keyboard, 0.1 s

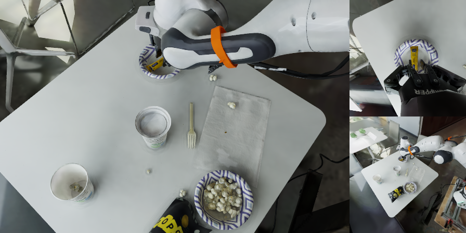R -36 724 580, -12 98 16, 59 20 -78, 35. Camera 765, 0 89 45, 100 -1 0

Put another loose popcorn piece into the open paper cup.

-
